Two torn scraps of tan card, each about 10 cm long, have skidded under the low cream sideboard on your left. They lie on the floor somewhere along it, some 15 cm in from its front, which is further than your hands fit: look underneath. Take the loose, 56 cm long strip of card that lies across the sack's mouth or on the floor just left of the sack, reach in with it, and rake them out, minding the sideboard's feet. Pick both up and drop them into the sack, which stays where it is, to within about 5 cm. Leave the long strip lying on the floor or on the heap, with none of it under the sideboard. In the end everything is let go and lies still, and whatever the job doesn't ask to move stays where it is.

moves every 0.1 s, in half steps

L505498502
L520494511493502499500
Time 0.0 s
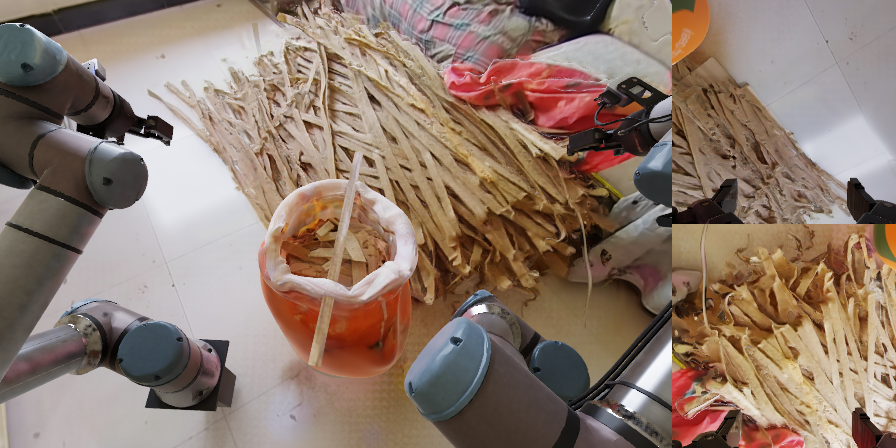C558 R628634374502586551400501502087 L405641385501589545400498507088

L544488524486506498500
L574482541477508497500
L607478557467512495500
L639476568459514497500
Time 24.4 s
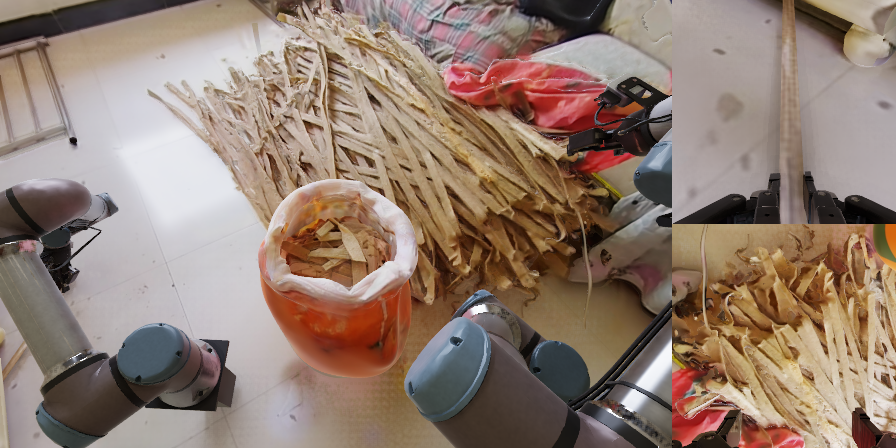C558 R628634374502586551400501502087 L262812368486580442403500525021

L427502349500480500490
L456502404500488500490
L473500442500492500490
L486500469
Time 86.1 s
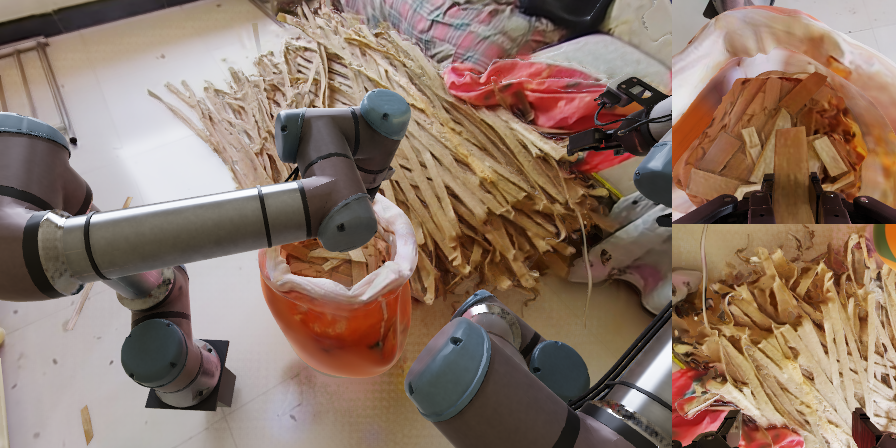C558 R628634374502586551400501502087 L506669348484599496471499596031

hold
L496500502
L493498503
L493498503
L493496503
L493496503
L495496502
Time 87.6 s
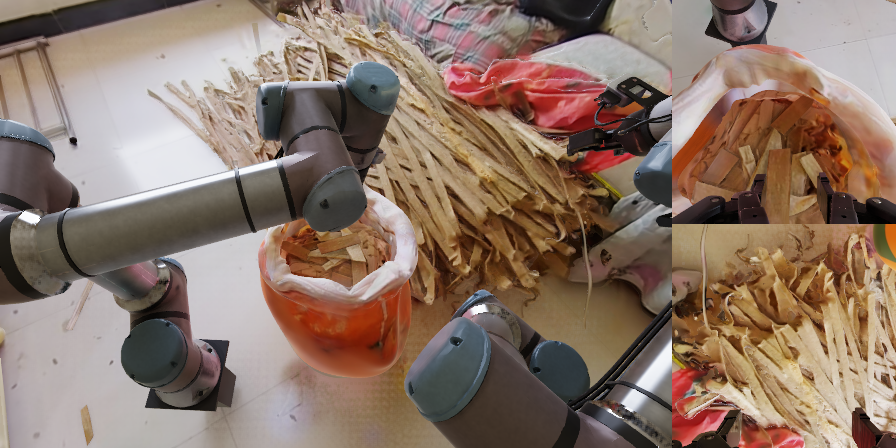C558 R628634374502586551400501502087 L498658350483598495471500596044

L390414535
L384414535
L380414535
L366406539
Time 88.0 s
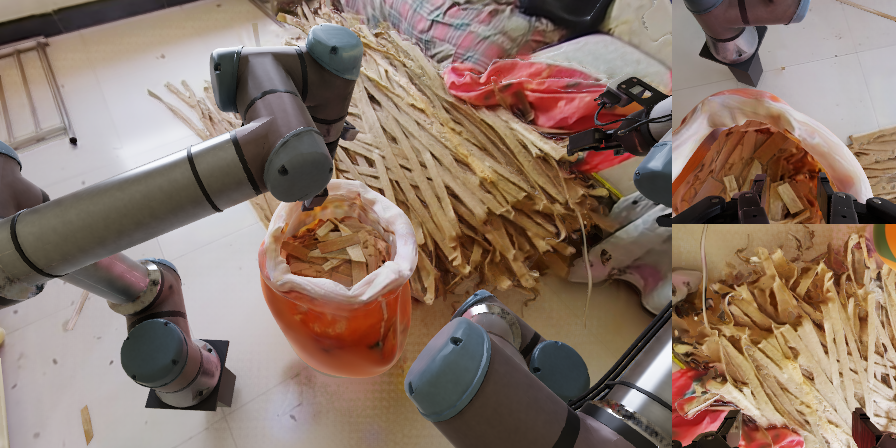C558 R628634374502586551400501502087 L485647354483598495471500596044

L356400542
L385420533
L419444524
L449466514
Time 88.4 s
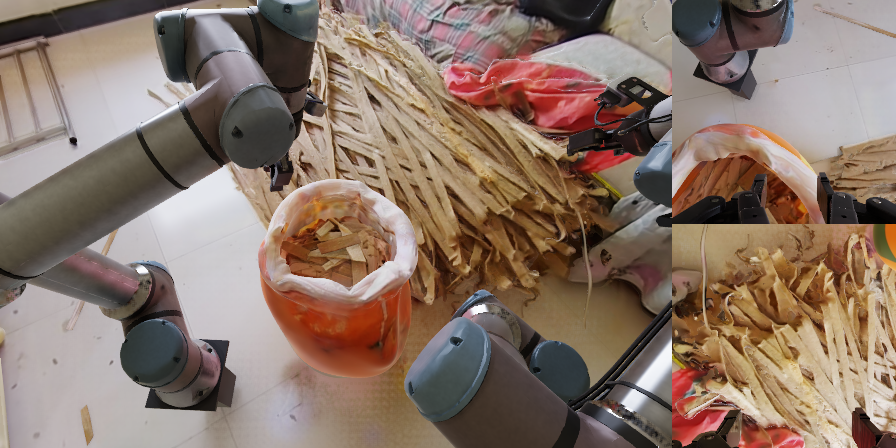C558 R628634374502586551400501502087 L471638358483598495471500596044

L470480507
L482488504
L486490504
L490492502
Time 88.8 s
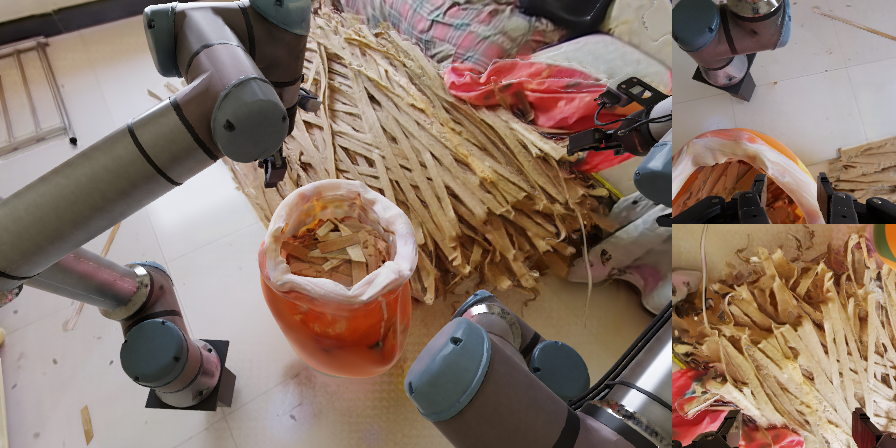C558 R628634374502586551400501502087 L470637358483598495471500596044

L490492502
L490494502
L490494502
L490498507
L489506520500494500500
L486522542501490502500
L479542569500482504500
L468566598501476506500
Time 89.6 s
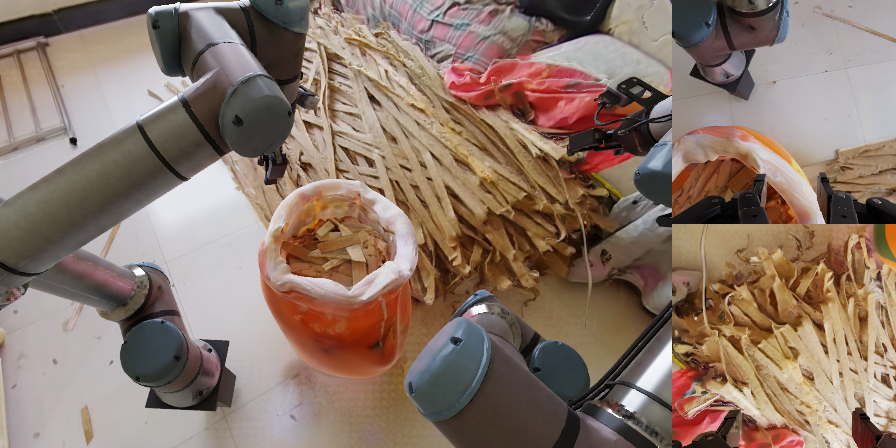C558 R628634374502586551400501502087 L469639363483598494468500595044

L451588628499468507500
L429612653500462509500
L399634674498456510500
L364658689497450512500
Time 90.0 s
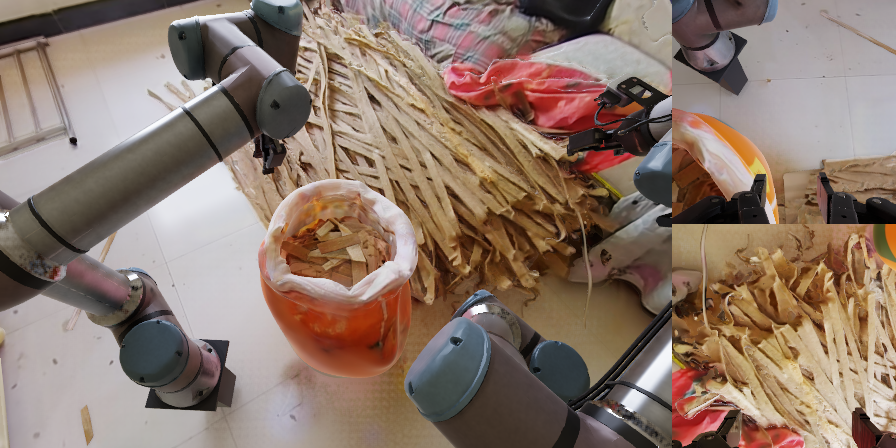C558 R628634374502586551400501502087 L463652380480598491454499589044

L381628649498460510500
L349644650496456511500
L308664647496452511500
L337634614495460509500
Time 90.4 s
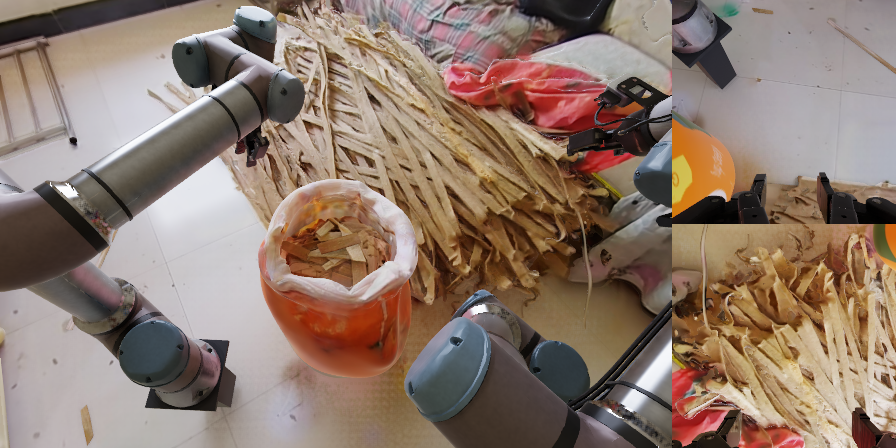C558 R628634374502586551400501502087 L446670399478597486438497578044

L290662613493454510500
L335620577494466507500
L283652575493458508500
L329616550494468507500
